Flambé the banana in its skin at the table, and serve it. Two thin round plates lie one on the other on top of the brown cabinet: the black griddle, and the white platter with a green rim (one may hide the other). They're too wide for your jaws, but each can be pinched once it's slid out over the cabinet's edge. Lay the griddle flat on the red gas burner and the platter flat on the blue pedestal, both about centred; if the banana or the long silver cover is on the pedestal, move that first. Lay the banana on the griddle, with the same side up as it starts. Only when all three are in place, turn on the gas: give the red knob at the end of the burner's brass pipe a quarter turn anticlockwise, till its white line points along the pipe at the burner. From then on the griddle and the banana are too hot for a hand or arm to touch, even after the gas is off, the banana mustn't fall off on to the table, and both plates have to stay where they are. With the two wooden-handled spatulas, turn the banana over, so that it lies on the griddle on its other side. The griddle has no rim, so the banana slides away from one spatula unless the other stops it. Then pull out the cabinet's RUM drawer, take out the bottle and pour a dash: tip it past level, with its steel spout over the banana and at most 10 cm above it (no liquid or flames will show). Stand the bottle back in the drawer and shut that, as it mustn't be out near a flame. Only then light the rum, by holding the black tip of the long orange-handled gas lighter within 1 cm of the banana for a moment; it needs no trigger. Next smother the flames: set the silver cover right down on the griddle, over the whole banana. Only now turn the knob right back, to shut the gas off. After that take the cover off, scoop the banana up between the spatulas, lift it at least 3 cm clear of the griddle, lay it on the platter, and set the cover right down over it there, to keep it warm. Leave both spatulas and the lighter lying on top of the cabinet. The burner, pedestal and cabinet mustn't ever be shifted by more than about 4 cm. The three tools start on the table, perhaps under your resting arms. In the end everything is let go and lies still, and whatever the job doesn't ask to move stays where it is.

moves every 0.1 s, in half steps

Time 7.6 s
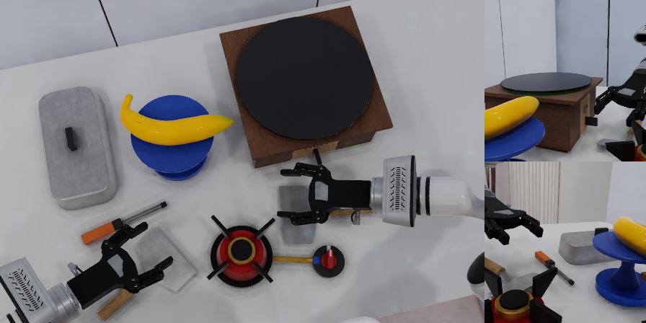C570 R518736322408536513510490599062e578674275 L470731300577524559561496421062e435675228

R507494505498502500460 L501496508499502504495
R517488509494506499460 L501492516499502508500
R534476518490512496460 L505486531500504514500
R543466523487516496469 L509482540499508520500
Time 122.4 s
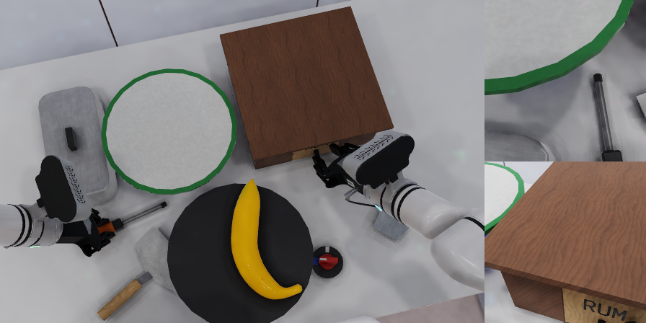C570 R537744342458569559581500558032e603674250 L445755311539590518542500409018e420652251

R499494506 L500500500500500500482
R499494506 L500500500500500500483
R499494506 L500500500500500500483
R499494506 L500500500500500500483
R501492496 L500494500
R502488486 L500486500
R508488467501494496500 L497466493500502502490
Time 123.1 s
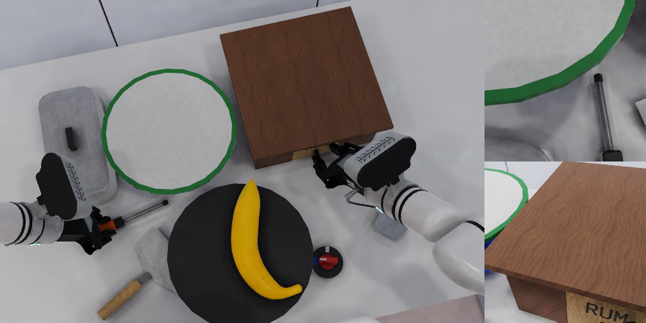C570 R537742340457568559581500559032e604674248 L446753311540590518542499409018e418650251

R513494449497488493500 L492450487499504504490
R513498447495484491500 L489438480498506510490
R514500454495482491500 L485436471496506513490
R511500461495482491500 L486438473498508512490
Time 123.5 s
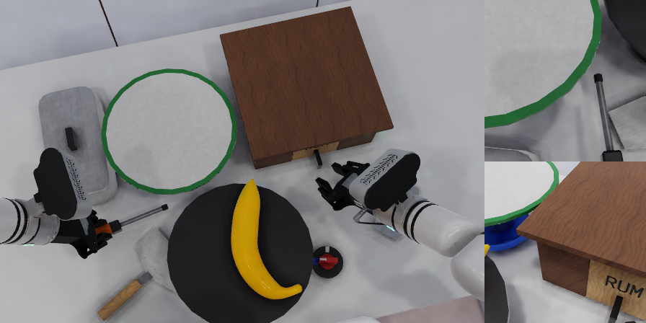C570 R538741330454572552573498568032e611669247 L446741307536592514539499408018e409641247

R510502465495480491500 L484440473498510514490
R506502466495478491500 L491436470495512515490
R507500469495478491500 L493434470497512518490
R505498483499488494500 L492458485500508512490
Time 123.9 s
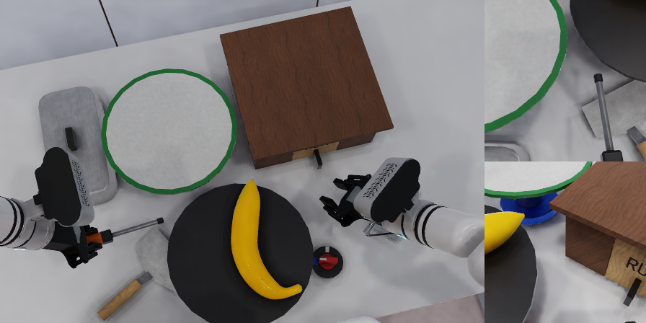C570 R539741324451576543563496578032e617663252 L446729301528596510532500405018e405630246

R506498479497486493500 L505462483498508510490
R504502464495478491500 L521454473496506512490
R508502467495478491500 L528452478498508512490
R507500471495480491500 L535464486498508510490
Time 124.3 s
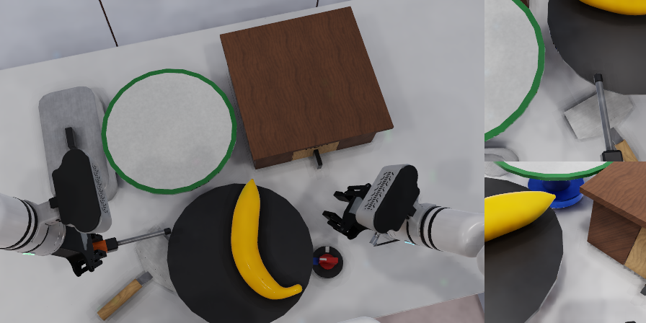C570 R539741317450579534552496586032e621658257 L450720296521598506529500404018e405624249

R503498468495480491500 L551470486499508508490
R504500466495478491500 L563470488499508506490
R506502466495478491500 L567474487499508506490
R507500469495480491500 L569476487499506506490
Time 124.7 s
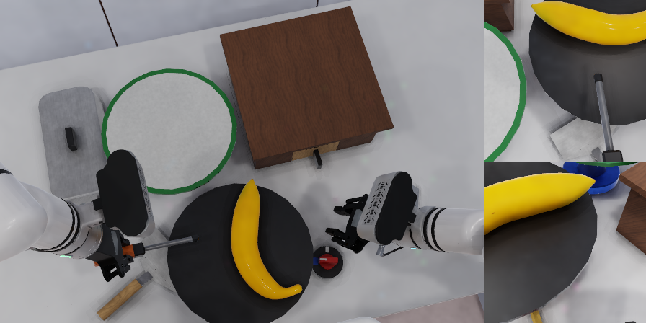C570 R539741310450583524538496593032e623652262 L462715293517598504526500404018e409620255

R506500466495480491500 L571478488499508506490
R504500478497486493500 L546486493499506504490
R504500476497484493500 L542490493
R503502468497480491500 L542492491499502504490
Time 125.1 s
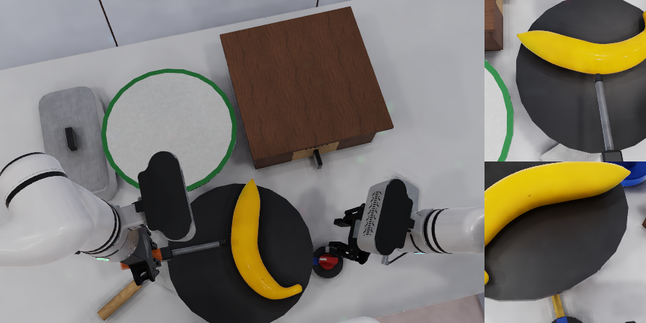C570 R540741305451586516526496597032e623649267 L472712291514599503525500403018e415619261

R503502468495482491500 L548492492500506502490
R503500480497488495500 L531494495500506502490
R503500480497488495500 L519502495
R504502476497486493500 L515508496
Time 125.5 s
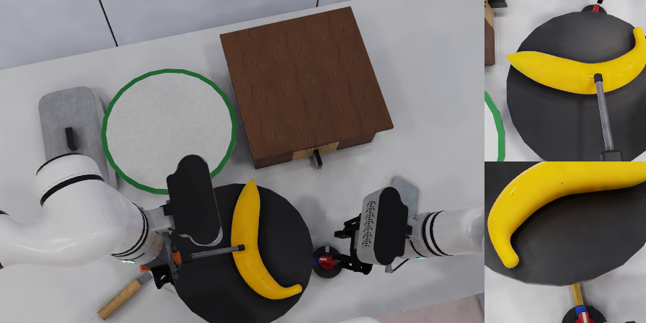C570 R540741300454588509516498599032e623647270 L478711290513599503523500403018e420618265

R502500478497486493500 L513510496
R503500484497490495500 L512508498
R502500488498492498500 L508510499
R504502488498494498500 L504512501
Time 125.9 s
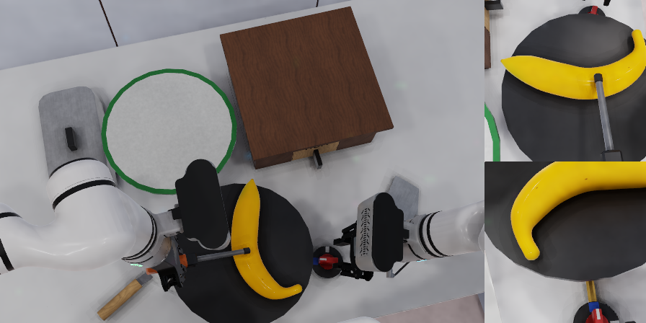C570 R540741297455589505509499600032e622646272 L480713289513599503522500402018e421620266

R504502488498494498500 L500514502
R503502492 L500510500
R503500496 L500508498
L502508500
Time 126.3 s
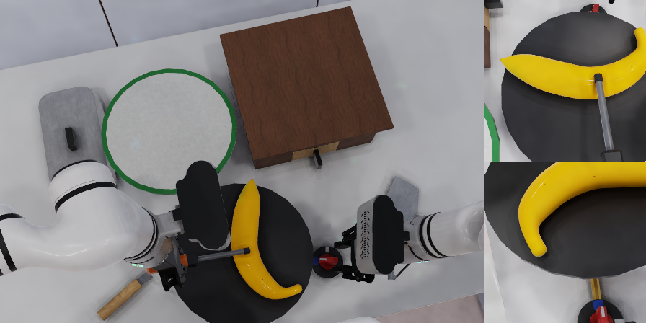C570 R540741296456589504507499600032e622645273 L480715290513599503522500402018e421621266

L500506500
hold
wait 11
L507498507
L513498516503496496490
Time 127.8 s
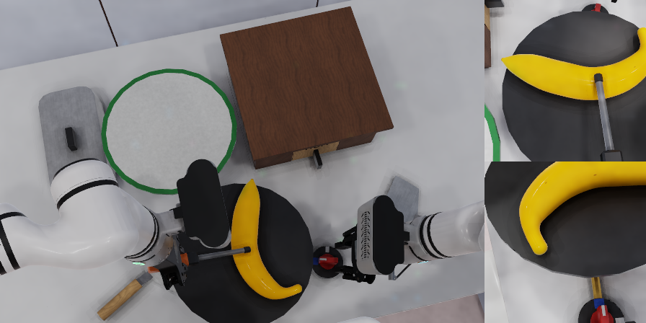C570 R541741296456590504507499600032e622645273 L480715291514599503523500403018e422621267

L531492536505490493490
L542488552506486489490
L533490542506490491490
L534492538504490490490
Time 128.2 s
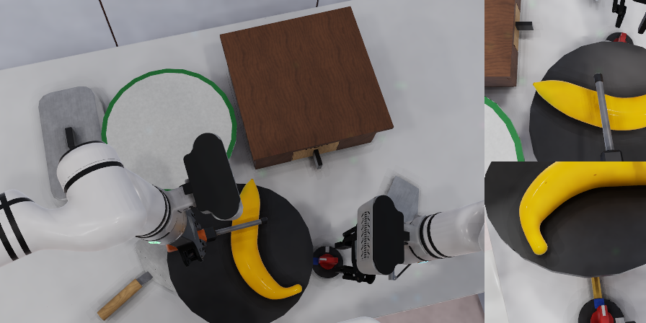C570 R541741296456590504507499600032e622645273 L487714299520598508531501405018e424623268

L540490549506488489490
L549486559508486487490
L547488557506486487490
L549490557506484487490
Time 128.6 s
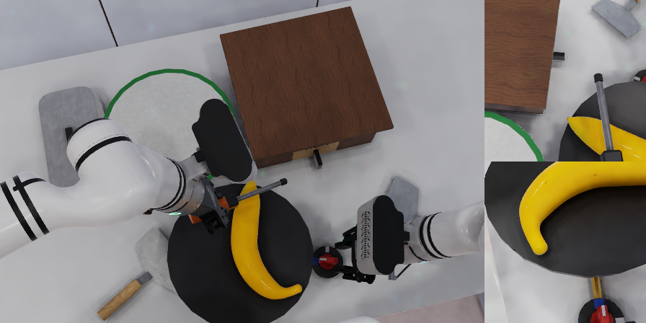C570 R541741296456590504507499600032e622645273 L495711311527595515542503409018e428625270

L550494555506484487490
L550500555508486487490
L547506557508486487490
L548508555506488487490
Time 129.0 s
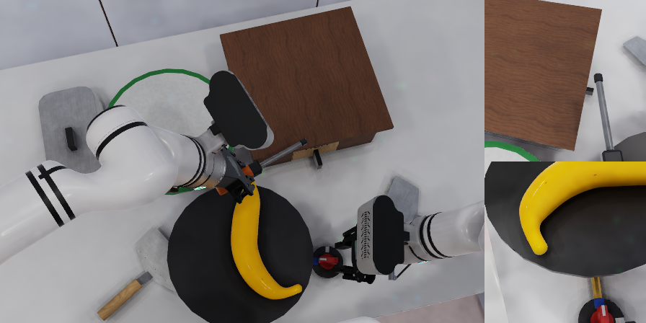C570 R541741296456590503507499600032e622645273 L504712323533591523552503415018e434628272

L550512553506486487490
L550516553508486487490
L550518551508488487490
L548520553506486489490
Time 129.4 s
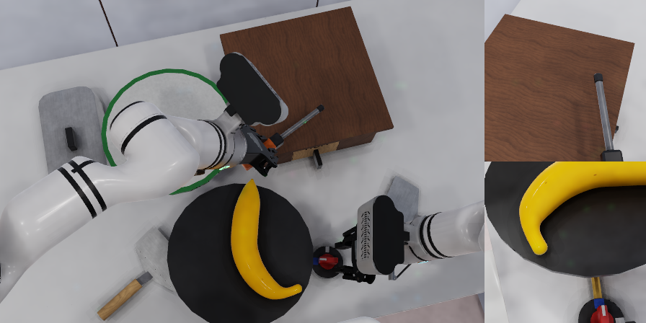C570 R541741296456590503507499600032e622645273 L513715335538587532561502421018e441634273

L547518548506488489490
L544514538506490489490
L531510523503494492490
L523510518503496496490
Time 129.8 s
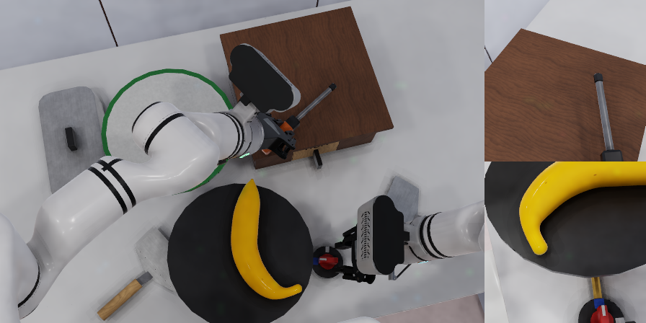C570 R541741296456590503507499600032e622645273 L519718342541583537567501426018e447638274

L519512517503496496490
L520512515501496496490
L516510513501498496490
L515504507
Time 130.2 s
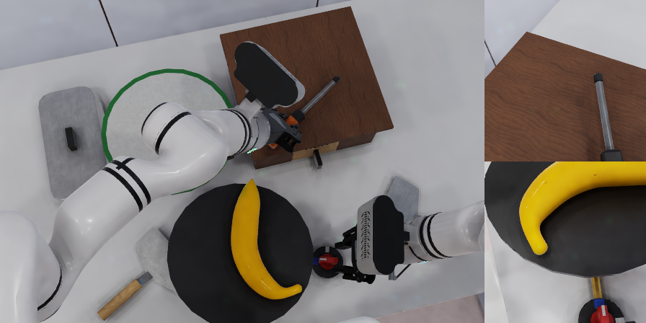C570 R541741296456590503507499600032e622645273 L521721345542582539568500427018e452640274

L510508502
L506510501
L506512499
L504508499
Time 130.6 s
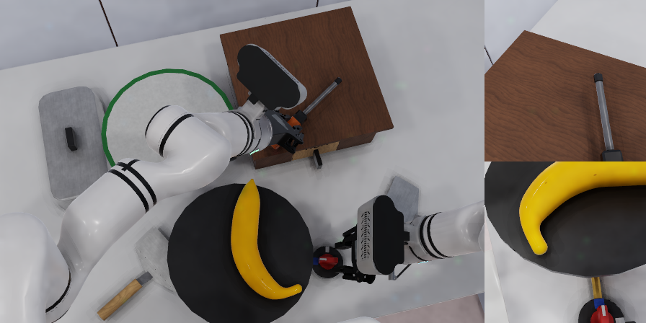C570 R541741296456590503507499600032e622645273 L522723346542582539568500427018e453641273

L502508498
L502508500
L502504498
hold
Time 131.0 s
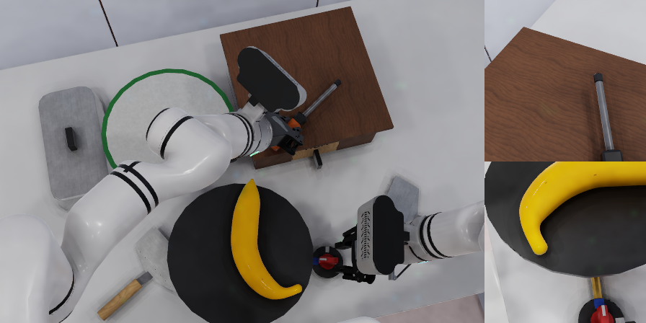C570 R541741296456590503507499600032e622645273 L522724345542582539568500427018e454642273

hold
hold
hold
L500500502500498498514
L500500502500498498513
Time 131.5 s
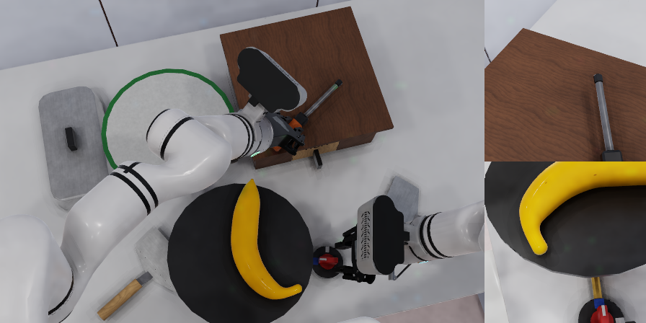C570 R541741296456590503507499600032e622645273 L523724346543581539569499427023e454642273

L498500500500500500511
hold
hold
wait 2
L500494498
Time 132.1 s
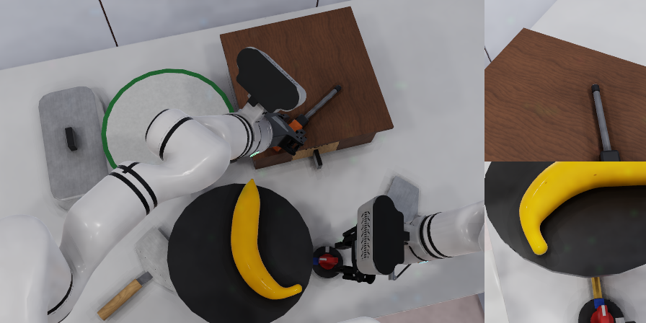C570 R541741296456590503507499600032e622645273 L523724345543581539569499427029e453642273

L498486498
L482474497500496500500
L468466497500494502500
L441472500500488502500
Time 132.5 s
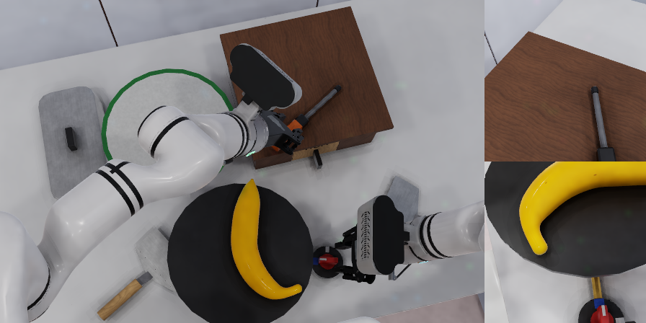C570 R541741296456590503507499600032e622645273 L520719344542582540571498430029e448639273

L425482502500482502500
L433492503499484504500
L437496504499484504500
L431500503498480502500
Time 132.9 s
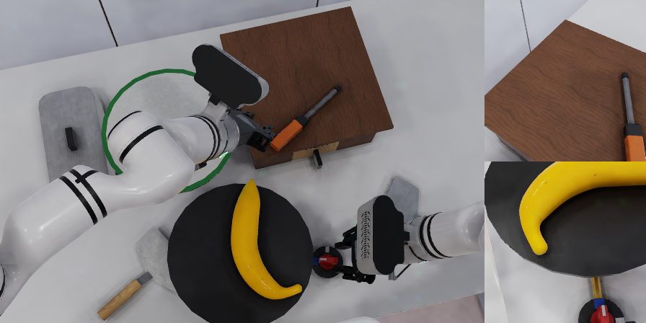C570 R541741296456590503507499600032e622645273 L507717344536583544579498439029e439637272

L416504502498478502500
L443502503500486502500
L445502501500486502500
L437502500498480502500
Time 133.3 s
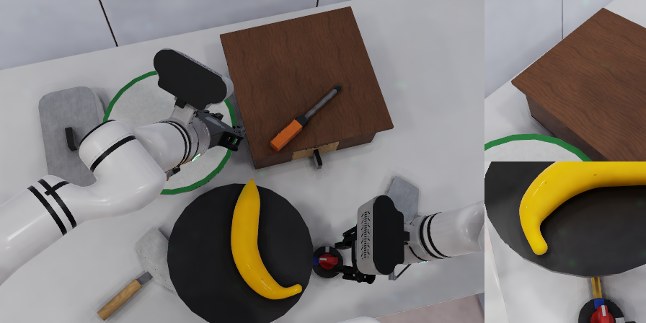C570 R541741296456590503507499600032e622645273 L495717344530583547586498449029e432636269

L418504503498478502500
L445502501498486502500
L445502501498486502500
L439500502498482500500
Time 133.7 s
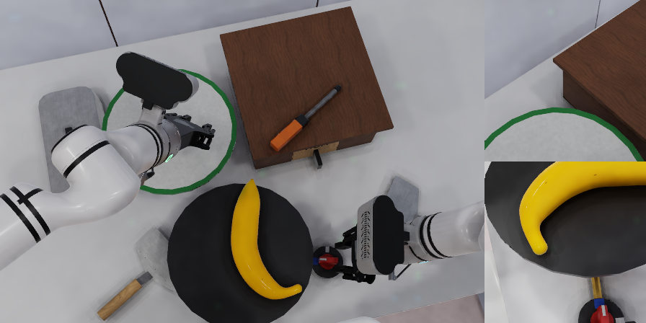C570 R541741296456590503507499600032e622645273 L483718344523584548592498460029e426635267

L418502503498476502500
L445502501500484502500
L449500500500486502500
L437500500498482500500
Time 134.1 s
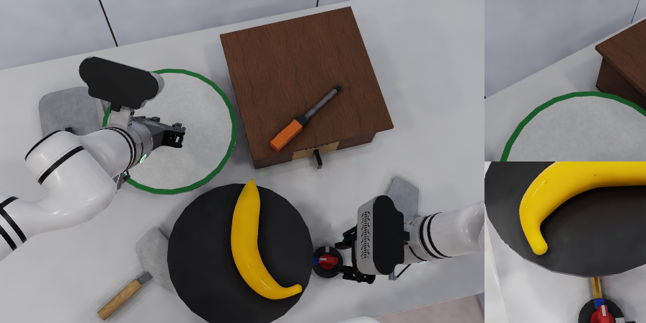C570 R541741296456590503507499600032e622645273 L471718344517585550596498472029e422635264

L419502501496478501500
L445502501498486502500
L449502500498484502500
L437502500498480500500
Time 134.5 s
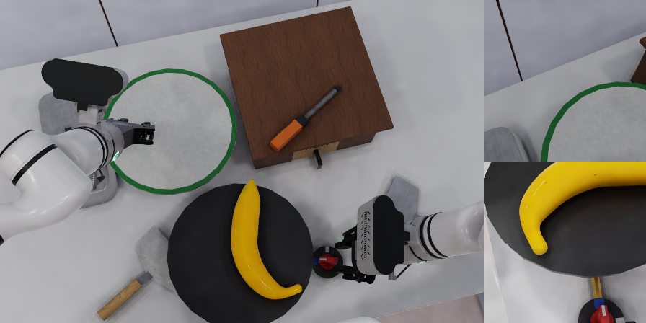C570 R541741296456590503507499600032e622645273 L459718344510586550599498484029e418634261

L421502501498478502500
L445502501498484502500
L447502499498486502500
L437502500498482500500
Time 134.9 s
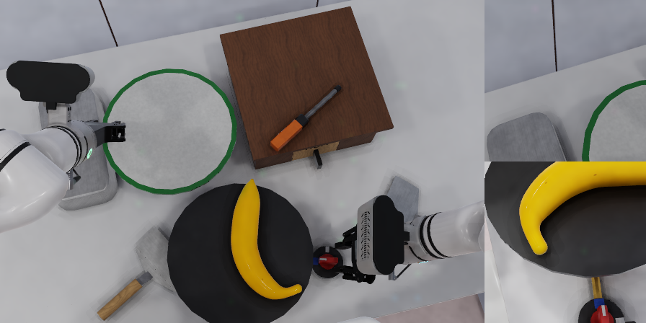C570 R541741296456590503507499600032e622645273 L447719344503587550600499496029e416633259

L419504499498476502500
L450502498498484500500
L456516499498484500500
L453530500498480500500
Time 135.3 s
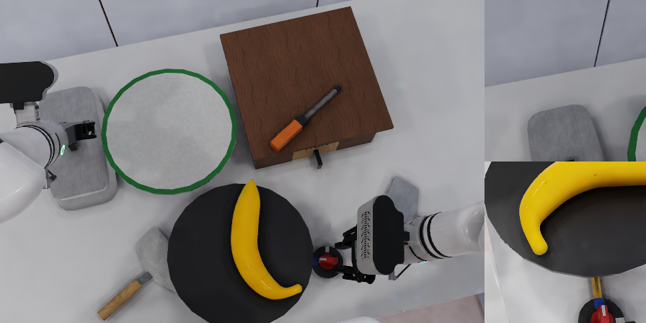C570 R541741296456590503507499600032e622645273 L435721344496587548600499509029e414634258

L456532497498482502500
L480534499498488500500
L492536501498490500500
L498534498498492500500
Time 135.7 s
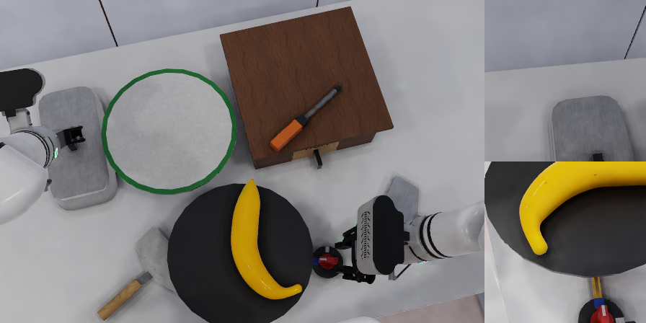C570 R541741296456590503507499600032e622645273 L430727344491588547598500519029e416637258

L500526498498494500500
L498522500
L500518500500496500500
L502514500
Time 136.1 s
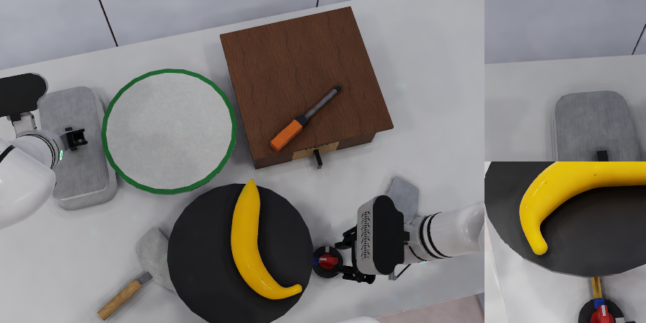C570 R541741296456590503507499600032e622645273 L430731344490588546598500522029e418639259

L502516498
L500516498498498500500
L502516498498496500500
L504510501
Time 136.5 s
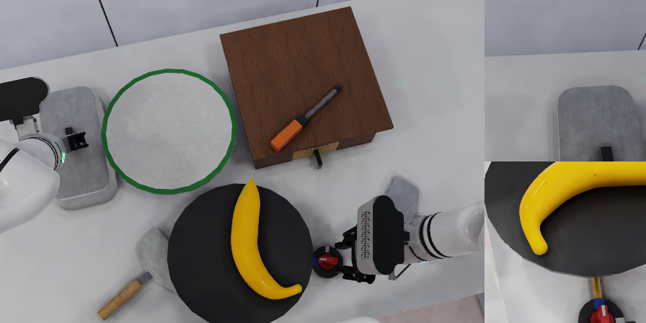C570 R541741296456590503507499600032e622645273 L429734343489589545597500524029e419641259

L506504503
hold
hold
hold
L501506504
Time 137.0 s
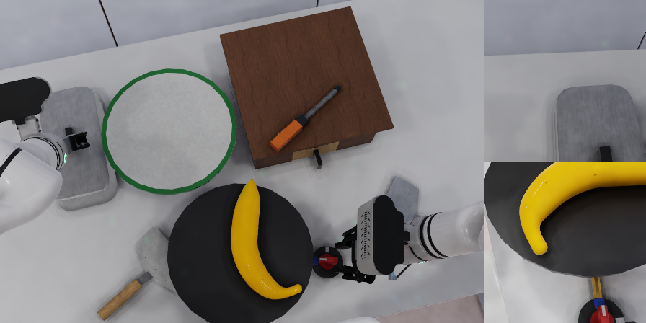C570 R541741296456590503507499600032e622645273 L429734344489589545597500524029e420642259

L501512508
L500522512
L502526514
L505518509
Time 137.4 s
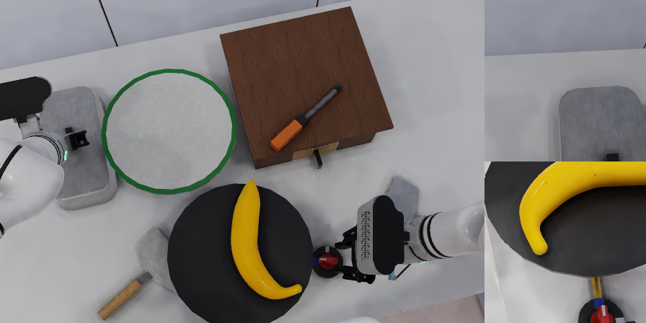C570 R541741296456590503507499600032e622645273 L428738346488589545597500524029e423644261

L507514507
L505514509
L503516509
L505514509
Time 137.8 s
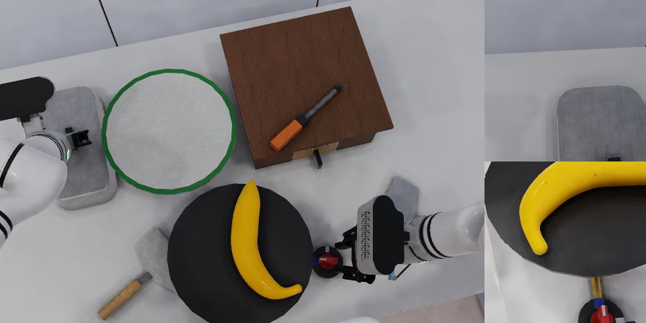C570 R541741296456590503507499600032e622645273 L428741347488589545597500524029e426645262

L505508505
L505508505500502498500
L503510507
L501510506
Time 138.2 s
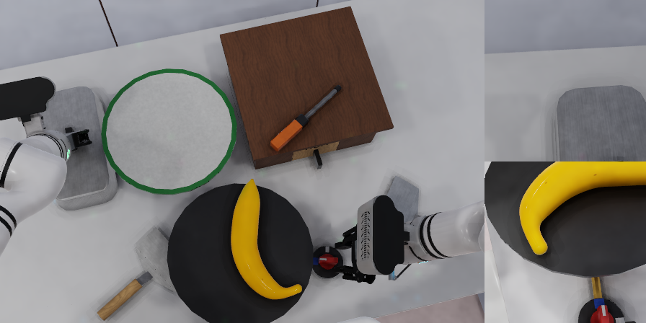C570 R541741296456590503507499600032e622645273 L428743348489589545597500523029e428646263

L506504503
L506500501
hold
hold
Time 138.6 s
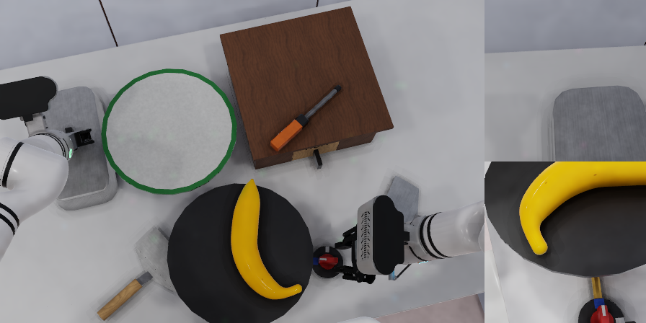C570 R541741296456590503507499600032e622645273 L429743349490588545597500523029e429647263

hold
L498500500500500500470
L500500500500500500470
L500500500500500500482
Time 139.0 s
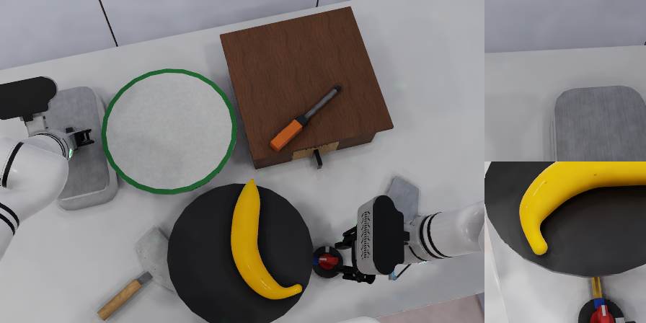C570 R541741296456590503507499600032e622645273 L429743349490589545597500523012e429647263

L500500500500500500489
L500500500500500500489
L500500500500500500489
L500500498
L501500494498500500490
L503502484494500499490
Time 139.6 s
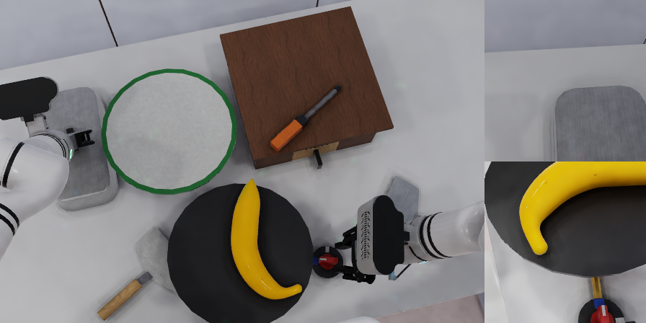C570 R541741296456590503507499600032e622645273 L429743348490589545597500523012e428646263

L504502476490500498490
L507502469488498498490
L508502463487498496490
L509502461487500496490
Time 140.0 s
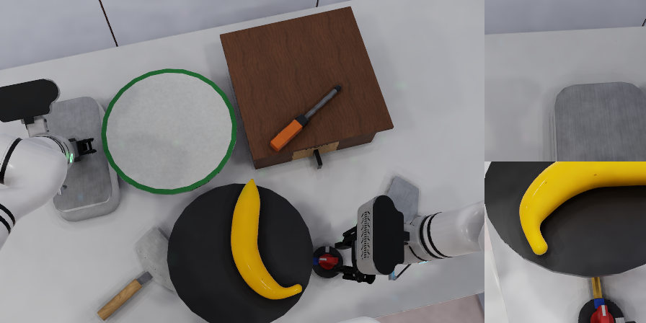C570 R541741296456590503507499600032e622645273 L430743343491592538597500522012e427645263

L507504461486500498490
L507504461486498498490
L507504459485498495490
L509504461485498495490
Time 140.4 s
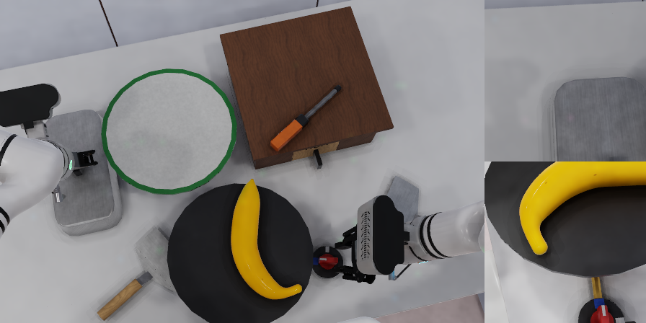C570 R541741296456590503507499600032e622645273 L432743336493595530597500523012e426644263

L508504465488498498490
L507504471490500498490
L503504480494500499490
L501504482494498499490
